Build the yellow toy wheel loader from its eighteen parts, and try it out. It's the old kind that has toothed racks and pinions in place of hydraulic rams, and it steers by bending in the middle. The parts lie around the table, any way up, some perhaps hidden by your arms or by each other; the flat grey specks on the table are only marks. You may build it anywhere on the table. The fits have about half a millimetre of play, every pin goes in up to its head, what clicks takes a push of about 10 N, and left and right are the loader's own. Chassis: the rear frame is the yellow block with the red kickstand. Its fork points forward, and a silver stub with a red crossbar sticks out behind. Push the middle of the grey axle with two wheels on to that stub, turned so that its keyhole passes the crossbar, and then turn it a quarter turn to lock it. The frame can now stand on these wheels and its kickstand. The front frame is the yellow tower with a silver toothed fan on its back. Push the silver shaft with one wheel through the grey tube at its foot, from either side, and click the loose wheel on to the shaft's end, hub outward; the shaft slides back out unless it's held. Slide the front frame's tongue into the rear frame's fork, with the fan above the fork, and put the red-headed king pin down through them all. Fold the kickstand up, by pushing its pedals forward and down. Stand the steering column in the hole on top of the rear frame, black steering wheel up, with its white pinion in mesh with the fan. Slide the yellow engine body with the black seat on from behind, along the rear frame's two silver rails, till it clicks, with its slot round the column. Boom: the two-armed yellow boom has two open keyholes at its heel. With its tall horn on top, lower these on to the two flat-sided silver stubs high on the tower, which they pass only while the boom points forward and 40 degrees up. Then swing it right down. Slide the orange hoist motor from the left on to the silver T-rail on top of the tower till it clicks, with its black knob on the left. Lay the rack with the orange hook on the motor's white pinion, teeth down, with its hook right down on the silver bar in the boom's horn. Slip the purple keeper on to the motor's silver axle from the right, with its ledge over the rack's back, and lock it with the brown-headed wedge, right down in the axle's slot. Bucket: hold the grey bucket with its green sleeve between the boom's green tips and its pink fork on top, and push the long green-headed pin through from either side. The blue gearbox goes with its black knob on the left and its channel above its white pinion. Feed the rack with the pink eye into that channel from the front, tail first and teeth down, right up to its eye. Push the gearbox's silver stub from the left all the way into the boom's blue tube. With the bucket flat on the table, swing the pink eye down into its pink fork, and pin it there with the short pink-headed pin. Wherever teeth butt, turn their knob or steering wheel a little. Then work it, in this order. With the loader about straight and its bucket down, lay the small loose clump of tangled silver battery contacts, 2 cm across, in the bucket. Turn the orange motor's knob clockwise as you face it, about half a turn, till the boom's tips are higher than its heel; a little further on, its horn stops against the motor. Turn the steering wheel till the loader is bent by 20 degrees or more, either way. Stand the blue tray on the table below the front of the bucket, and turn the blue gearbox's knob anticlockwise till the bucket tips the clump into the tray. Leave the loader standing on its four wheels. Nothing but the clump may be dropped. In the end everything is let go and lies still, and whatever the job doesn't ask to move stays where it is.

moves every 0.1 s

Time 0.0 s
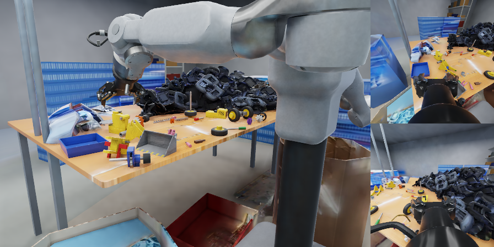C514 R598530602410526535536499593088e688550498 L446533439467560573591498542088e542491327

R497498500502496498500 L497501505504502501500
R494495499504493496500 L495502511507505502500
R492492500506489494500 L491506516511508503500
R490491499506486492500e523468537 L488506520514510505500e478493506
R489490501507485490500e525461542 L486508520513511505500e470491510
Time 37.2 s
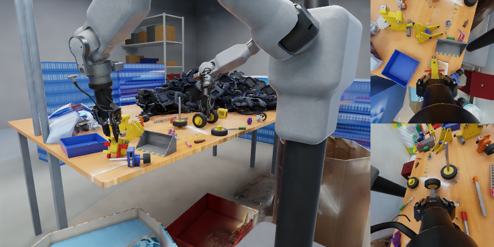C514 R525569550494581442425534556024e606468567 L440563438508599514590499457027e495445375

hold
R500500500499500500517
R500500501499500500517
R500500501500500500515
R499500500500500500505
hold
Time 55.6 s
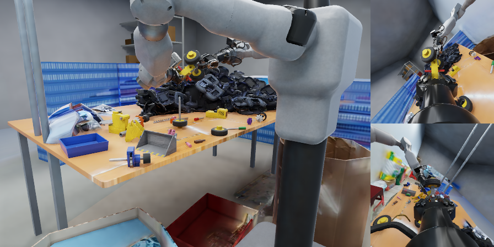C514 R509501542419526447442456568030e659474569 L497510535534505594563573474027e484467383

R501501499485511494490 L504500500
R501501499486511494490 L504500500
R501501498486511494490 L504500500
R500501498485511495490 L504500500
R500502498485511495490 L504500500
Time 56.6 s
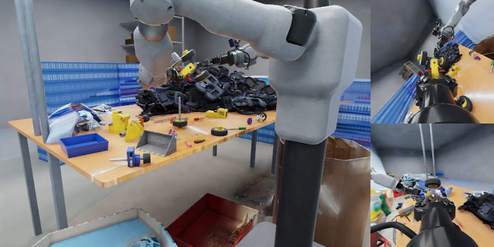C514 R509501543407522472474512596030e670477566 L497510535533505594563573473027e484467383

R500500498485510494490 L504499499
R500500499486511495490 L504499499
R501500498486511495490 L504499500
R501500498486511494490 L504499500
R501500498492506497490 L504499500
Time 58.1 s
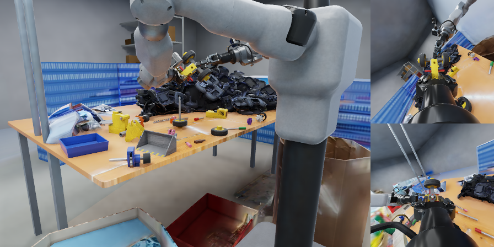C514 R510501544405526485496539592043e671477565 L499510535535506593562573472027e484467383

R502500498500499500505 L498499500
R501500498 L497499500
L497499500
L496499501
L496499501
L497499500
L497499500
R504499501 L497499501
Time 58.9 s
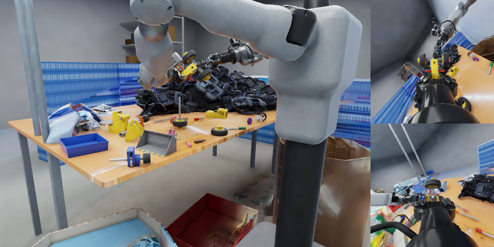C514 R510501543405526484495539592045e673477564 L499510535535506593562573472027e484467383

R507498502 L497499501
R514496502 L496499500
R519494502 L496499500
R525492504 L496499501e500510495
R528491505 L496499501e500511495
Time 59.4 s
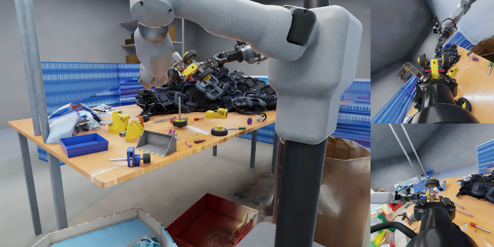C514 R520499545405526484495539592045e682478559 L500510535536506593562573472027e484468383

R531490508 L498503502496500501490
R532489509 L501509504492501503490
R519492507 L500503504495501502490
R519493507 L502507504492502503490
R527492509 L503513506488502504490e499495507
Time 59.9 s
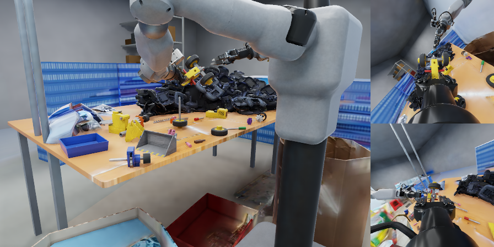C514 R533496549405526483494539592045e694480551 L503515536539520590557571459027e483466385

R527491513 L503509507489502504490e498495508
R513494507 L506509509488503504490
R503497503 L508515510484503505490
L511516512483504505490
L512518513482504505490
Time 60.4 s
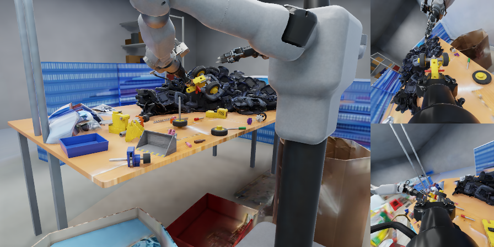C514 R538494551405526484495539592045e699482546 L510523540544546577548561437027e482459396

L512521514482504504490
L513522514482504504490
L513524515482504504490
L514524516482504504490
L513525516482504503490
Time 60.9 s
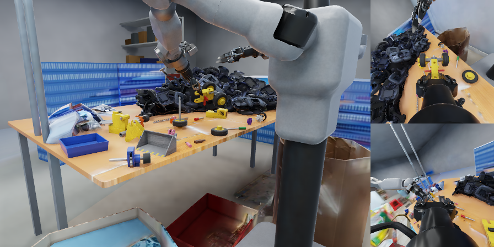C514 R538494551405526484495539592045e699482546 L520536546547571553537538415027e484451420

L514524516482504502490
L505515512489501502490
L505516512490501501490
L508522511486502501490
L508518511489502501490
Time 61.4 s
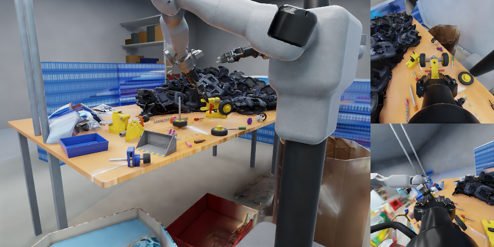C514 R538494551405526484495539592045e699482546 L528546550548582530529518406027e490451442

L502516509490501500490
L499518507489501500490e507517529
L501519507490501500490e507520528
L501513507493500500490
L497510506497499500490
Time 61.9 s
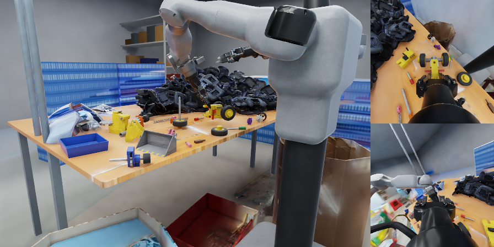C514 R538494551405526484495539592045e699482546 L531554553549586515525503403027e494457455

L496510503
L495509501499499500490
L495509501e497514501
L495509501e496515500
L498507501499498499490
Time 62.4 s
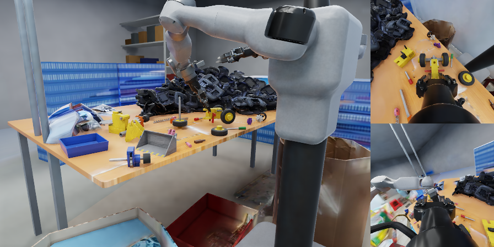C514 R538494551405526484495539592045e699482546 L531558553549586514525502403027e493462456

L496506501
L496503501
L496502501
L496501501
L496501501
L496500501
L496500501
L496501501
L496501501
L497501501
L497500501
L496500501
L496501501
L496501501
L497500501
L497500501
L497500501
L496500500
L496500500
L497500500
L497500500
L497500500
L497500501
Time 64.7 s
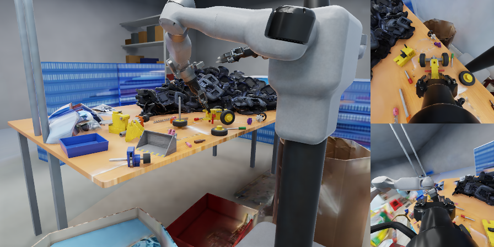C514 R538494551405526484495539592045e699482546 L530559553549586514526501403027e493463456

L498500501
hold
hold
hold
L500503499499501499490
L499506499
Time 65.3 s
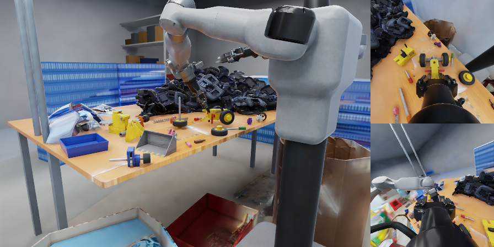C514 R538494551405526484495539592045e699482546 L530560553549586514526501403027e493463457

L499508500
L500507500
L500507500e496511498
L500507500e496513497
L502503500
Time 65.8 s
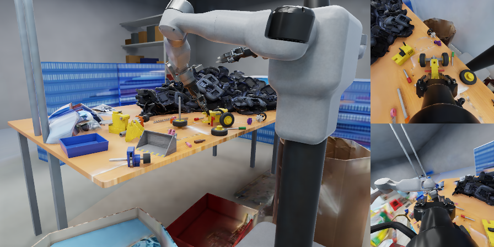C514 R538494551405526484495539592045e699482546 L530563553549586513525500403027e492467457

hold
hold
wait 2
L500501500500500500517
L500501500500500500517
L500501500500500500515
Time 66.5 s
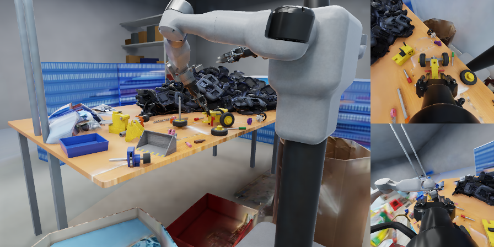C514 R538494551405526484495539592045e699482546 L530563553550586513526500403040e492468457

hold
hold
hold
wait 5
R499510493501501498540 L498497499
R498520485501503497540 L496493498
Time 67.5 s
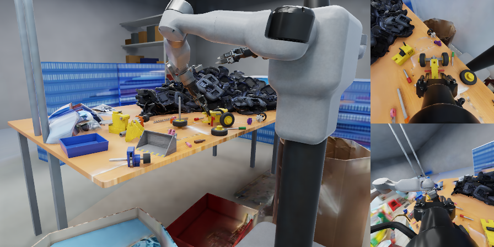C514 R538496551405527486497538593065e699482546 L530563553550586513526500403043e492467456

R498530477505499494531 L493488498
R500535476509494491512 L492484498
R499525483507495493500 L494487500
R500525484507494494500 L494486500e497500495
R502532483510493492500 L495485499e497499495
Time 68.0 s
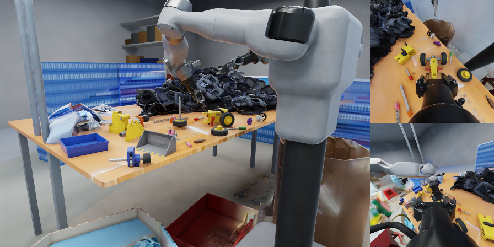C514 R537510544410540485495524597086e696481548 L526557551549586513525500403043e491466454

R502526485507494494500 L496487500
R502525485507494494500 L497487500
R503532484509493493500 L496484500
R503529483508493494500 L496485501
R504529483507493494500 L498492501
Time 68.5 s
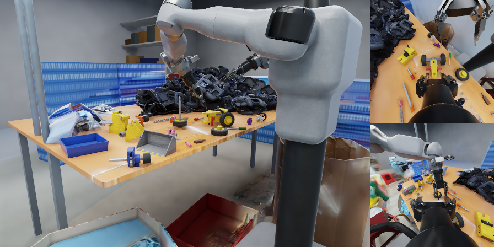C514 R538523538416552484487510599086e692480552 L525552551549586513525500403043e491464453

R505533482508493493500 L500496501
R505532482507493494500 L500497501
R505531482506493494500 L500498501
R506534481507492493500 L500498501
R506535480507492493500 L501498500
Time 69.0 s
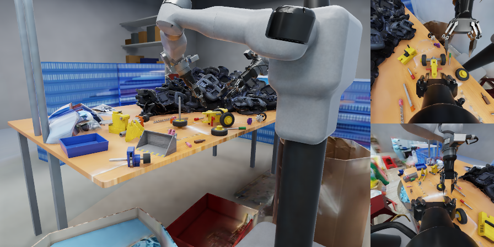C514 R540539531425563482475498597086e687480556 L524552551549586513526500403043e491464453

R507534480505491494500 L501498500
R507534479505491494500 L501498501
R506531482504492495500 L501498501
R505531481503491495500 L501498501
R505531480502491495500e477493513 L501498501
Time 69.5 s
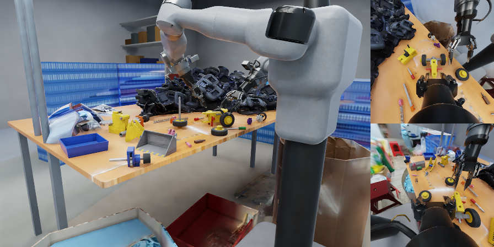C514 R543555522434571477461493592086e679480561 L524552551549586513526500403043e491464453

R504524485501493496500e480492510 L501498501
R501519489499494498500 L500498500
R499518489497495499500
R501518489496496499500
R501514491497497499500
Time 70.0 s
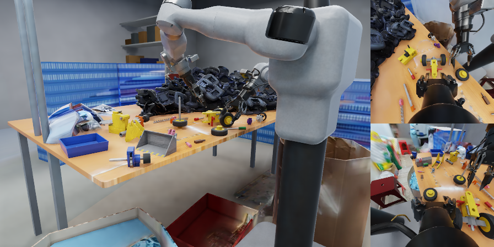C514 R543563516437572469453496588086e672479565 L524551551549586513526500403043e491463453

R499511494
R497509494498498500500
R496508495
R497508496
R497507495499499499500
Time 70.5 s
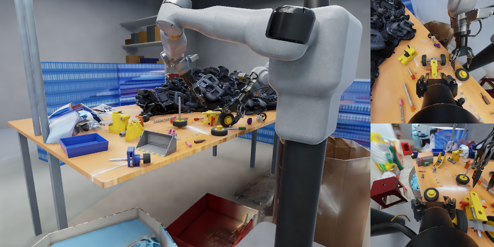C514 R541567514438571466451499587086e667479567 L524551551549586513526500403043e491463453

R498507495e489496504
R498506497e491496503
R499503498
hold
hold
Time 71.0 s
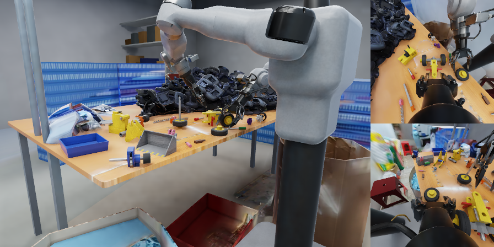C514 R540568513439571465450499587086e664479568 L524551551549586513526500403043e491463453

R501501498
R501501498
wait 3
R497505496499498500500
R494508493498497500500
R494510495
R497506498
R498505499
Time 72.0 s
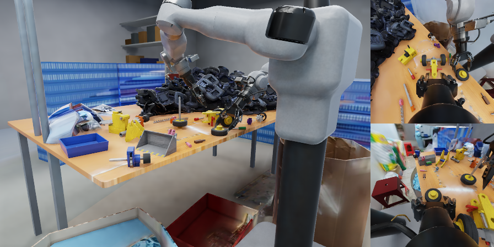C514 R538571511440570462448501585086e659480569 L524551551549586513526500403043e491463453

R496505499
R496506498
R496505498
R495505498
R496504499
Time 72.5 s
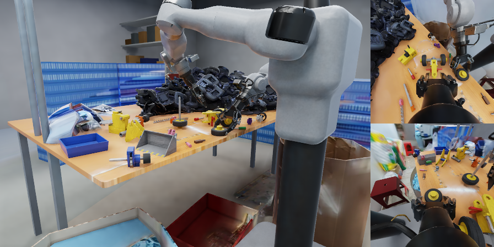C514 R536574509440570462448501585086e656481570 L524551551549586513526500403043e491463453

R498502501500500500460
R499500502500500500460
R499500501500500500460
R499500500500500500460
R499500500500500500460
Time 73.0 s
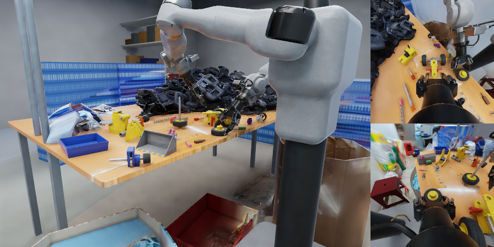C514 R536574509440570462448501585076e656481571 L524551551550586513526500403043e491463452

R500500501500500500460
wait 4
L493493497500502502500
L486485494500503505500
L472476490502506510500
L465473485502508513500
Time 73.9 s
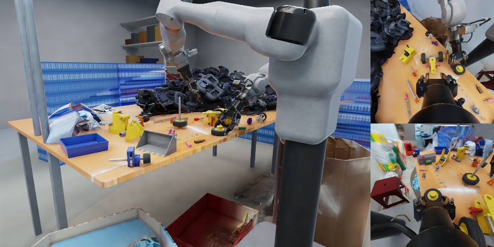C514 R536574509440570462448501585076e656481571 L517544548542590511519503402043e491458450

L465476485501507513500
L468482486501507512500
L471487487501506511500
L470489486501506510500e505478489
L469489484501506510500e505477488
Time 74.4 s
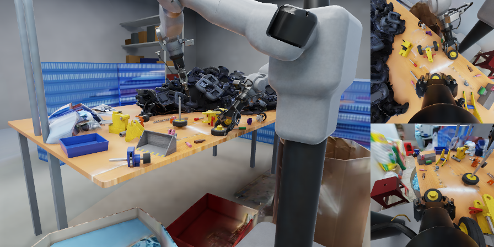C514 R536574509440570462448501585076e656481571 L502535541525596510505509400043e492447445

L475493488500504508500
L474494488501504508500
L470495485501506510500
L479496489500503506500
L480498490500503506500e505487495
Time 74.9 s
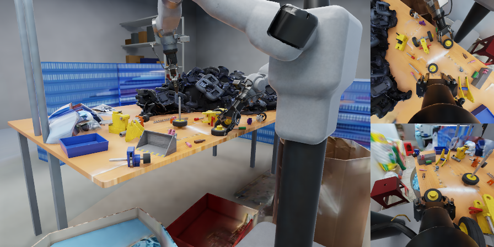C514 R536574509440570462448501585076e656481571 L490532536513599510496510401043e493441439

L472499487501505508500e506484491
L469497485500505509500
L469499485500505509500
L467501485501506510500
L465502483501506510500
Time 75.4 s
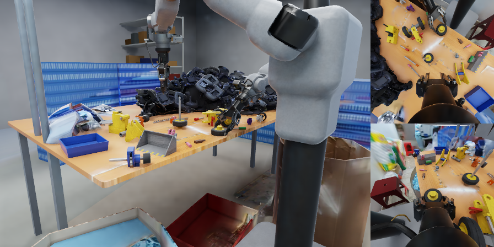C514 R536574509440570462448501585076e656481571 L474531529497599511484511402043e494436434

L478501488500503506500
L479503488500503506500e502493492
L472505486501506508500e501494489
L465507481500506510500
L478505487500503506500
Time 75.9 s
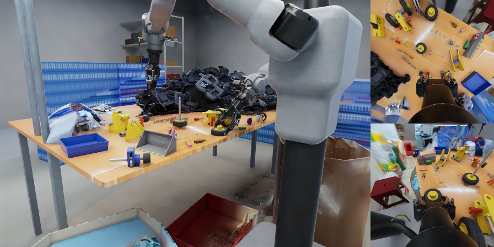C514 R536574509440570462448501585076e656481571 L460533523485598514475510404043e493435428

L480507489500503506500
L472509487501505508500
L467512482500506509500
L479509488500504506500
L481511490500504506500
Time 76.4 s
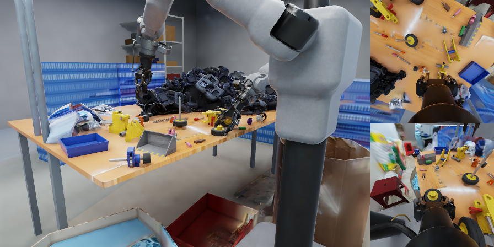C514 R536574509440570462448501585076e656481571 L448536518474595517466507406043e492436422

L474514488501505508500
L470518484500505509500
L475521486500505508500
L481521491500505508500
L485519491500504506500
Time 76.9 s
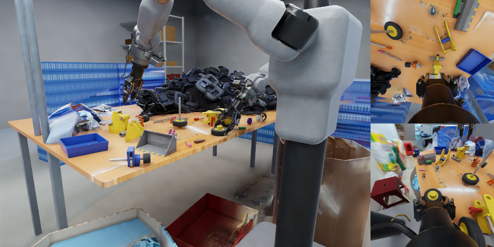C514 R536574509440570462448501585076e656481571 L435542514461590522457503410043e489438418

L489516493500504505500
L493510495499502503500
L497510497
L495510500500501501500e496508500
L494510500500501502500e496508500
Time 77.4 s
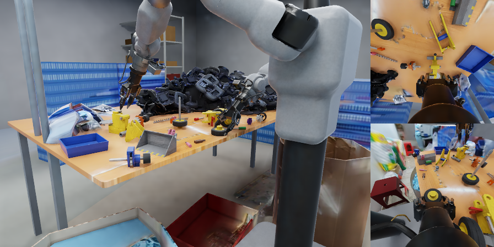C514 R536574509440570462448501585076e656481571 L432548513457587523453501412043e488441417

L496509500
L497507502500501501500
L495507502500501502500
L495508501
L497507500
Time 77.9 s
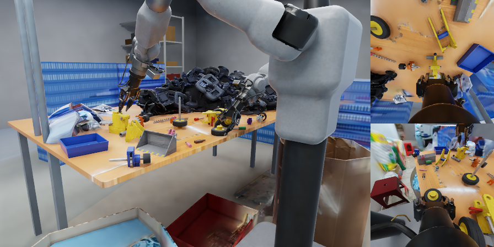C514 R536574509440570462448501585076e656481571 L430551514456586524452501412043e487443418

L498504499
L498501499
L498501499
L498501499
L499501499
L499501499
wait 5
L497506502
L495510503
L495511503
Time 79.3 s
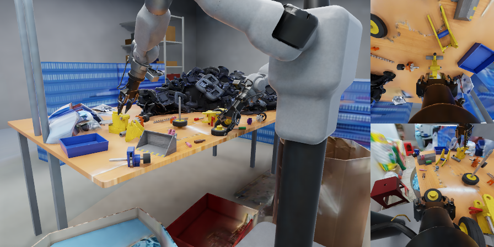C514 R536574509440570462448501585076e656481571 L429554514456586524452500412043e486445419

L496506501
L497505501
L497506502
L497507502
L496507501
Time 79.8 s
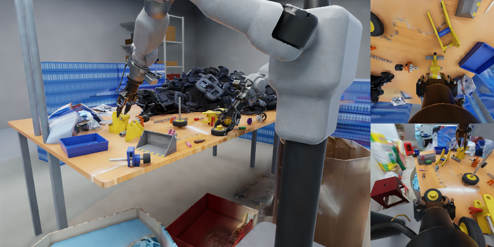C514 R536574509440570462448501585076e656481571 L427556515456586524452500412043e486446421

L496507501
L498505501500501500460
L499502501500501500460
L500500499500500500468
L500500499500500500479
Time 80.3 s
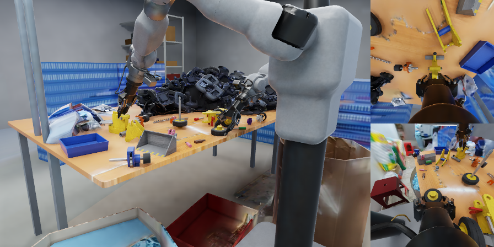C514 R536574509440570462448501585076e656481571 L426558516456586524451500413022e486447422

L500500499500500500479
L500501499500500500479
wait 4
L500496500
L500491500
L501479501500504500490
L502469503501508500490
L505467506501513501490
L510470509501517501490
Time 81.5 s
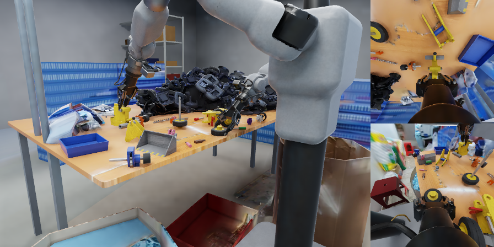C514 R536574509440570462448501585076e656481571 L429548516460587530439499421022e487443417

L515475511501518500490
L516477512501518500490
L519480513501519500490
L520481515501519501490e507486498
L521484516501518501490e509485503
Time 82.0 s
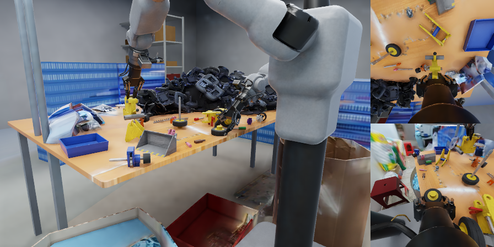C514 R536574509440570462448501585076e656481571 L439540522473586543416500446022e489439412

L521487514500518501490
L521492514500518500490
L521493515500519500490e507489511
L520494517501519500490e509487516
L518497514500518502490
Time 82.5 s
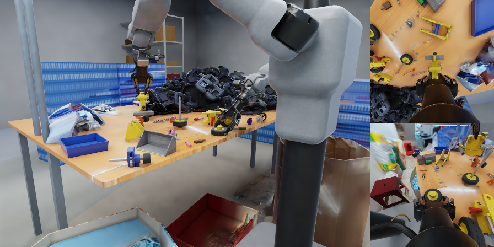C514 R536574509440570462448501585076e656481571 L451538529489587549402500479022e492434417

L517501513500518501490
L520503515500518500490
L518507514501518500490e504499521
L519508515501519501490e504500523
L515514511499518501490
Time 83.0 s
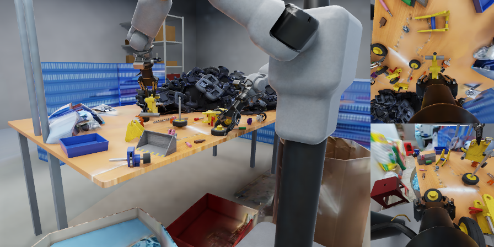C514 R536574509440570462448501585076e656481571 L462542535506586550401499513022e493435425

L514516512500517500490
L507510508501510500490
L504510506500509500490
L504510506501511501490
L504513506501510501490
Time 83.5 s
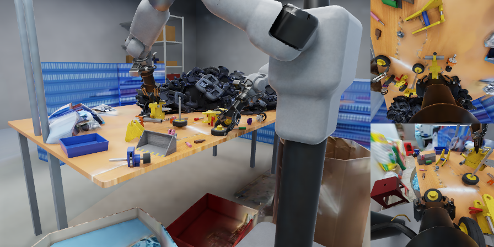C514 R536574509440570462448501585076e656481571 L467549537517586547406499535022e491440432

L502508504500506500490
L500506504
L499505503
L499506502
L500506502501501500490
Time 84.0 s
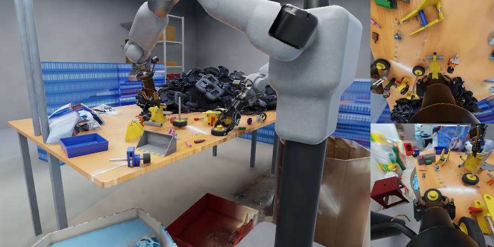C514 R536574509440570462448501585076e656481571 L467553537519587546408499539022e491443434

L500506502
L499505502
L499503503
L499500503
L499498503
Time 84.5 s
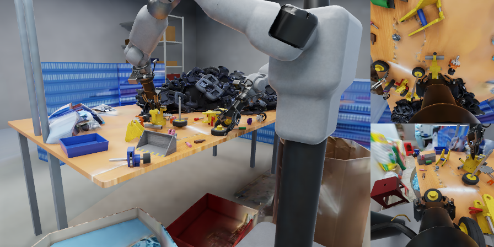C514 R536574509440570462448501585076e656481571 L467556537519587546408500539022e490444435

L499498503
L499498503
L499498503
L499497503
L499497502
L500497502
L500497503
L500497503
L499500502
L499503502
L499505502
L499505502
L499504502
L499505502
